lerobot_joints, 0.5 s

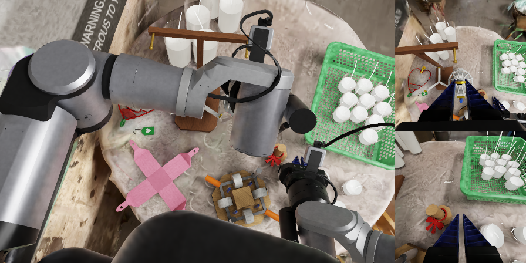R joints -54 -56 98 -107 13 59 26, 415 -212 57, 77 4 -64, 6 -100 0, 11. L joints -92 28 -71 -92 47 90 -2, 494 -12 286, 64 7 -77, 10 -100 -1, 25. Camera 138 7 914, 30 9 -95, 27 -96 0
{"right_j1.pos": -54.1, "right_j2.pos": -56.2, "right_j3.pos": 97.6, "right_j4.pos": -106.8, "right_j5.pos": 13.4, "right_j6.pos": 58.6, "right_j7.pos": 25.6, "right_grip.pos": 11, "left_j1.pos": -91.6, "left_j2.pos": 28.3, "left_j3.pos": -71.2, "left_j4.pos": -92.1, "left_j5.pos": 46.8, "left_j6.pos": 90.3, "left_j7.pos": -1.7, "left_grip.pos": 24}

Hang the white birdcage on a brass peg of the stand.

{"right_j1.pos": -54.1, "right_j2.pos": -56.2, "right_j3.pos": 97.6, "right_j4.pos": -106.8, "right_j5.pos": 13.4, "right_j6.pos": 58.6, "right_j7.pos": 25.6, "right_grip.pos": 10, "left_j1.pos": -92.9, "left_j2.pos": 27.7, "left_j3.pos": -72.0, "left_j4.pos": -87.5, "left_j5.pos": 47.7, "left_j6.pos": 89.6, "left_j7.pos": -2.7, "left_grip.pos": 13}
